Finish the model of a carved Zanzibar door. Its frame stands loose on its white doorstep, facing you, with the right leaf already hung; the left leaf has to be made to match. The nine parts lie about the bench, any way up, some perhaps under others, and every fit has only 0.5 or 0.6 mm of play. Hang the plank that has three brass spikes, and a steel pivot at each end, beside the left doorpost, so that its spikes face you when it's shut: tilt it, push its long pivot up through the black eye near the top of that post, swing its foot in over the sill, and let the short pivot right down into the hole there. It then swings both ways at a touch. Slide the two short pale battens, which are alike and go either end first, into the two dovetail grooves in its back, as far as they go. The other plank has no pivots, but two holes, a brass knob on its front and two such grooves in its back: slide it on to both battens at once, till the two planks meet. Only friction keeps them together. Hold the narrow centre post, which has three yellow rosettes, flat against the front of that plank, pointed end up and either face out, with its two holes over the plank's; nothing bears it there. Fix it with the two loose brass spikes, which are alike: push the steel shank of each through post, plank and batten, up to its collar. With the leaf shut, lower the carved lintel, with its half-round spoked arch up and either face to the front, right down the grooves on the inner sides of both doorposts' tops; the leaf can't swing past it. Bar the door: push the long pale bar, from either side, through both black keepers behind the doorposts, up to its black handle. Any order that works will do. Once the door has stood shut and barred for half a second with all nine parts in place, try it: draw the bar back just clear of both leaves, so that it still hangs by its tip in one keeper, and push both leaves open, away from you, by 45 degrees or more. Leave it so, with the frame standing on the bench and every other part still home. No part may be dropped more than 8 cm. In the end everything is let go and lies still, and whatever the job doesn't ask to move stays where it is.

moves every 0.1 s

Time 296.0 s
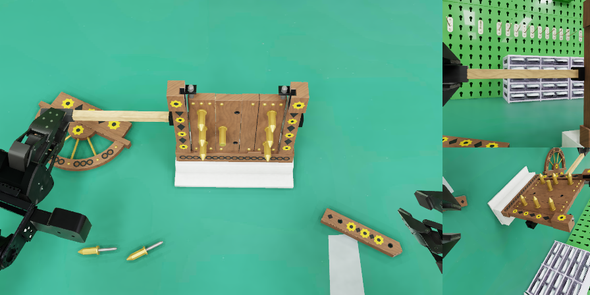C560 R565663323456558568573479565027e645594228 L439672367535500594499600500020e399618249

L540500497
L540501497
L540501497
L538501497
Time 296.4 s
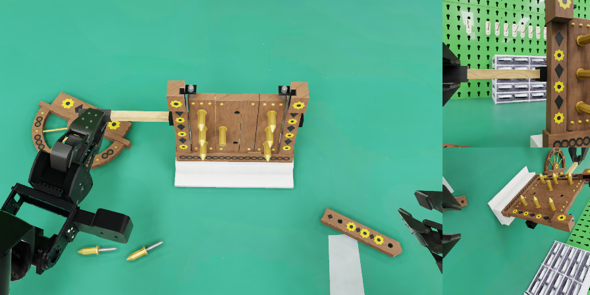C560 R565663323456558568573479565027e645594228 L452672366535500594499600500020e402621250

L525501498
L520501498
L519501499
L523501498
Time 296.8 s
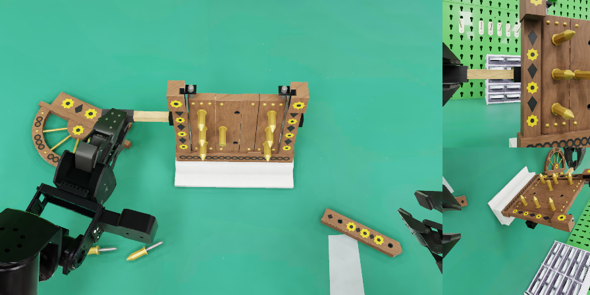C560 R565663323456558568573479565027e645594228 L462672366536500593500600500020e405624252

L516501498
L512501498
L511501499
L511501499
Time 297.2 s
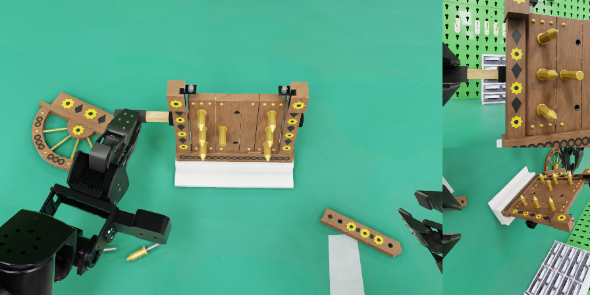C560 R565663323456558568573479565027e645594228 L467672366536500593500600500020e406625253

L510501499e503506498
L507501499e502505497
L506501498
L507501499
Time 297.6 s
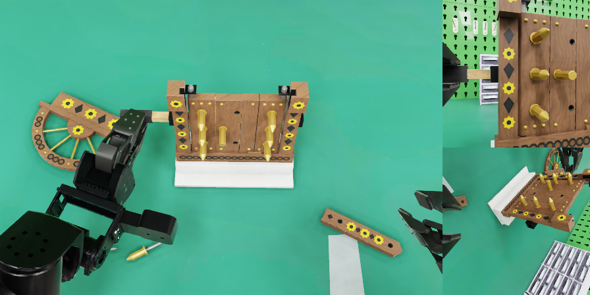C560 R565663323456558568573479565027e645594228 L469672366536500593500600500020e407626253

L507501499
L506501499
L504501499
L503501499
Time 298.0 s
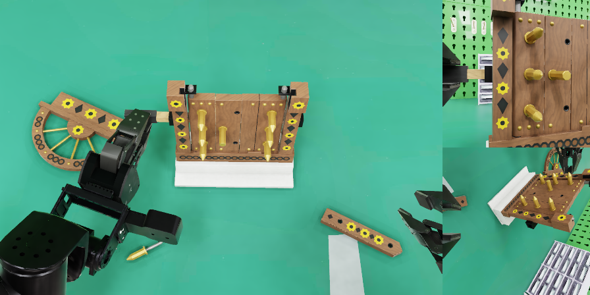C560 R565663323456558568573479565027e645594228 L470672366536500593500600500020e408627253

L502501499
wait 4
L502501499
L503501499
L505500499
L506500499
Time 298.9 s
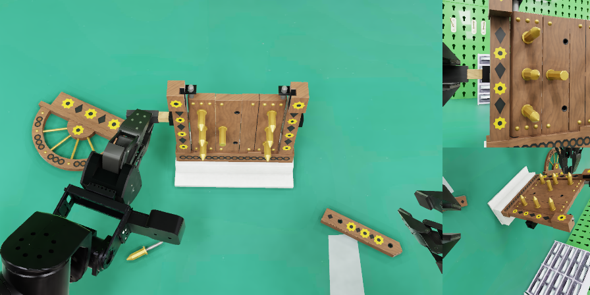C560 R565663323456558568573479565027e645594228 L471672366535500594500600500020e408627253

L508501499
L511501499
L513500499
L512500498
